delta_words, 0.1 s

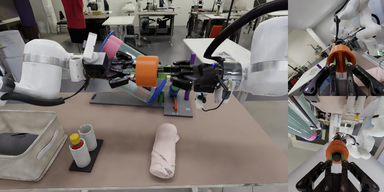R 54 229 463, -99 0 15, -15 15 -98, 33. L -16 225 474, 99 1 -14, -13 47 -87, 31. Camera 568, -1 57 82, 100 2 0

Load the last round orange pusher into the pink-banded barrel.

R right 0 tipaway 0 close 32 L right 1 down 1 tipaway 0 close 31
